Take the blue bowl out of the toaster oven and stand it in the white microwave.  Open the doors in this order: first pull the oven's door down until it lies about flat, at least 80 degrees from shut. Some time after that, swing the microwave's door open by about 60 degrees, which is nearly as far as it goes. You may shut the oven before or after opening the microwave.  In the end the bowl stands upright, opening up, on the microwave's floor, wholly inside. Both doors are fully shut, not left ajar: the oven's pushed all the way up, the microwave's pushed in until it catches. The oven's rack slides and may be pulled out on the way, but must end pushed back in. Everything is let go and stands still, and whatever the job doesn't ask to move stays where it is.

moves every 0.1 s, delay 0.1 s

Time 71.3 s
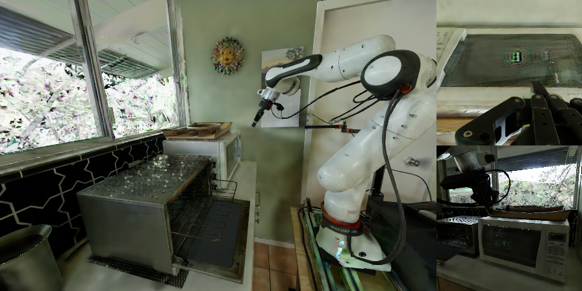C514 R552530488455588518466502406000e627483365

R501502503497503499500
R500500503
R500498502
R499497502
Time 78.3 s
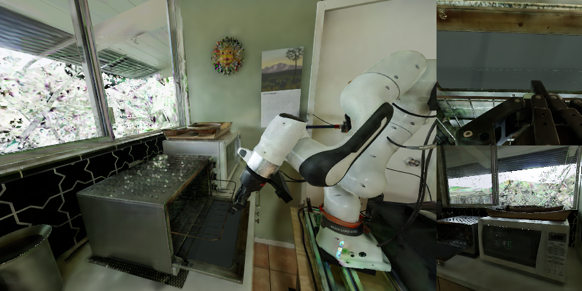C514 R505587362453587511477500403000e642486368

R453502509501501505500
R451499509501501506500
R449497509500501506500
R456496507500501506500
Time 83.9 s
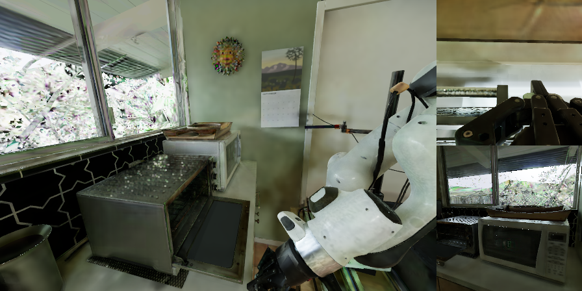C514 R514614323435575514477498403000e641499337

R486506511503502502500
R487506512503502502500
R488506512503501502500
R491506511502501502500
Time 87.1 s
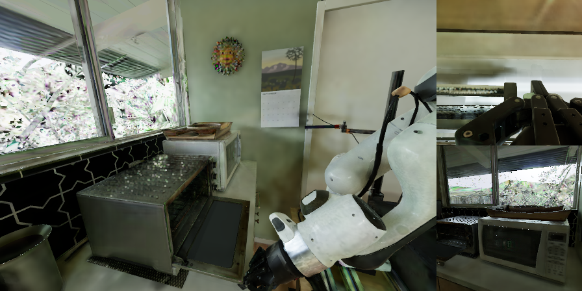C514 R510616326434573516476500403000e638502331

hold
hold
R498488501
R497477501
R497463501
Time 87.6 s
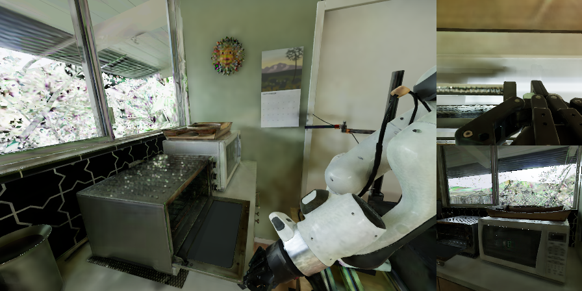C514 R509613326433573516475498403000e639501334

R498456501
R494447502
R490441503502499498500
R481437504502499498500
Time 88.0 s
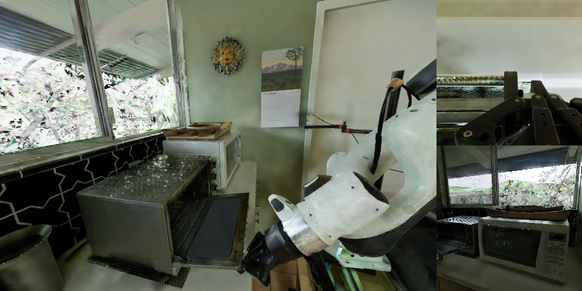C514 R508599328433573516475498403000e644497342

R473434504502499499500
R464436505502498499500
R457439506502498499500
R451445507503498498500
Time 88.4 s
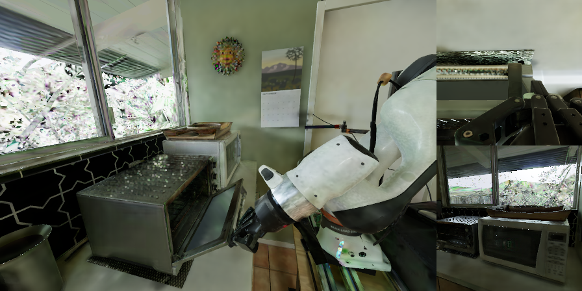C514 R500581330433572516474498403000e645493350

R446450508503498498500
R444459508503498498500
R444466509
R457477505
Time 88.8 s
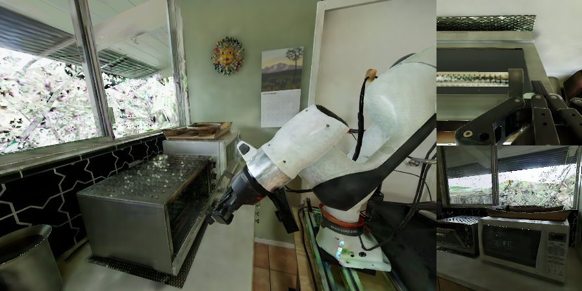C514 R488570333433573516475498403000e638490352

R462482504
R465484502
R467485501503499500500
R469486500503499500500
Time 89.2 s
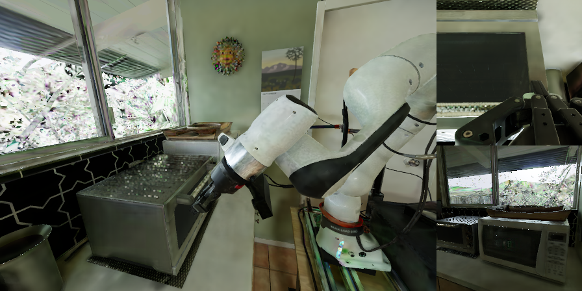C514 R478566336434574516475498403000e628487353

R474488499503499500500
R478489499503498500500
R481490498503498500500
R483491498503498500500
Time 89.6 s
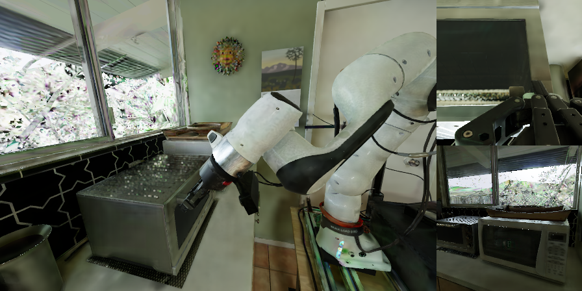C514 R472565337434574515475497403000e623486354

R485491498503498501500
R486491498503499501500
R488491497504499501500
R489491497504499501500
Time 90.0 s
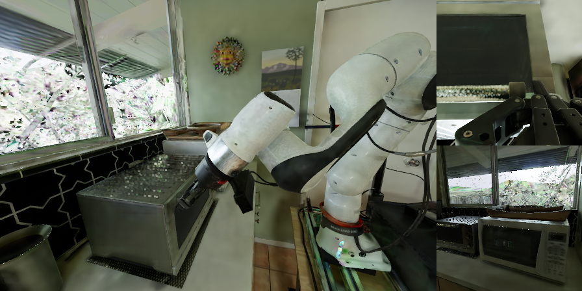C514 R470565338435574515475497403000e621485354

R499491495503499501500
R508491493503499501500
R520480494503499501522
R532469496503499501522
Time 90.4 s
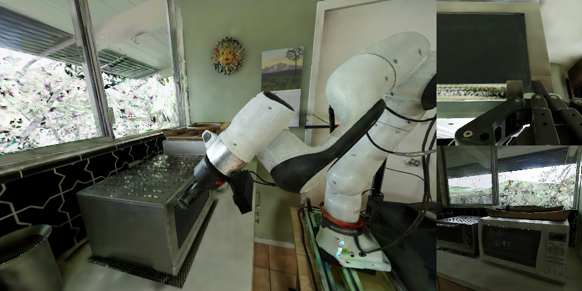C514 R471564336435574515476498403003e623485355

R536458500503500501540
R537452502503500502531
R534450506504501502540
R531449507504500502535
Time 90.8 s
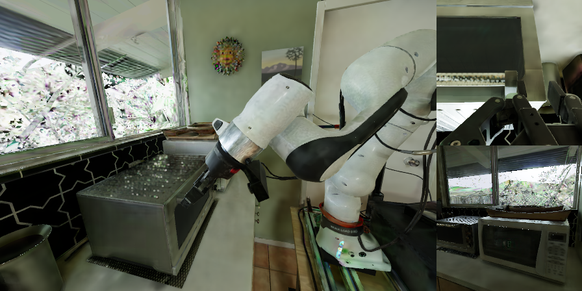C514 R479555335435574515476498403041e632486357

R528451505503500502540
R525453504502499501538
R518465502502499501529
R512475500502499501519
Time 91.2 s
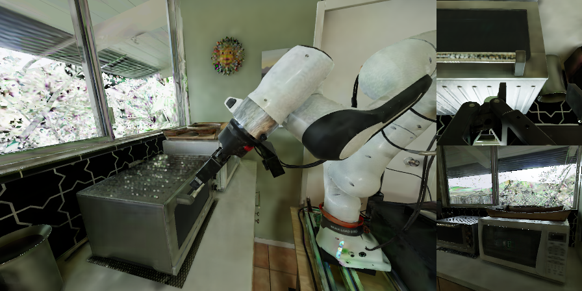C514 R486544338434574516475499403079e641488359

R507484498502499500510
R504489497
R503490496
R503489496
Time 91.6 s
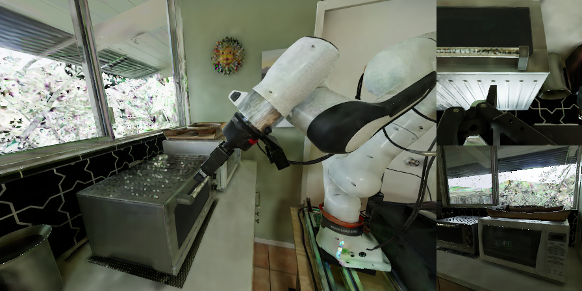C514 R487542338434573517475500403089e644489359

R502490496
R502492497
R501495499
hold
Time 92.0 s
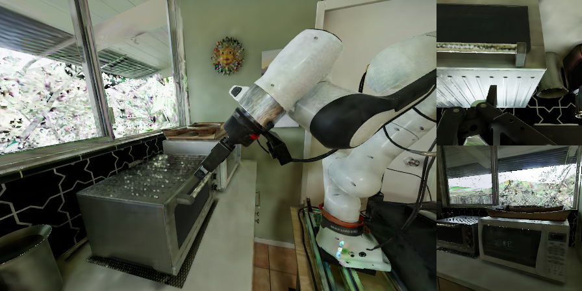C514 R487539337434573516476500403089e644489359

hold
R499502500
R499502500
R499502501
R498501502
R498501502
R499501501
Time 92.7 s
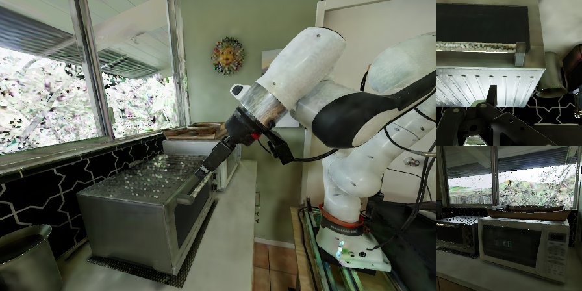C514 R488539337434573517476501403089e645490358

hold
hold
hold
hold
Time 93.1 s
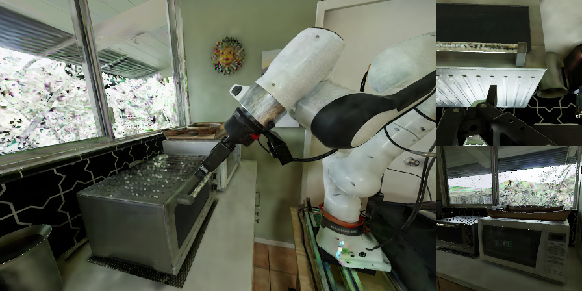C514 R488540337434573517476501403089e645490358

hold
hold
hold
hold
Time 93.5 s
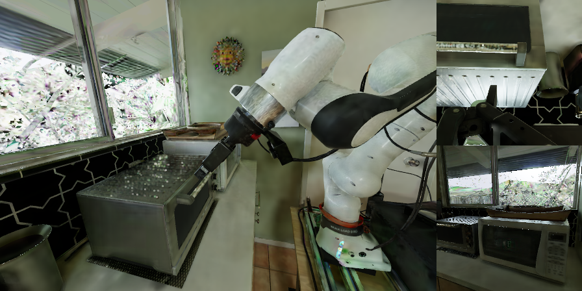C514 R488540337434573517476501403089e645490358

hold
hold
hold
hold
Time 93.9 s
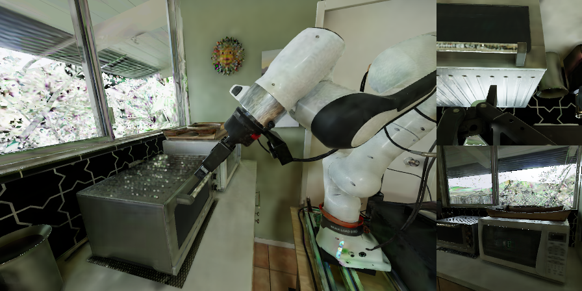C514 R488540337434573517476501403089e645490358

hold
hold
hold
hold
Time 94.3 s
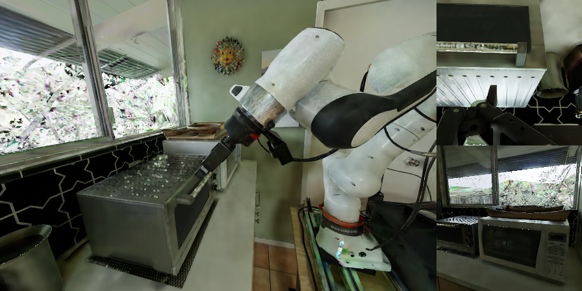C514 R488540337434573517476501403089e645490358

done
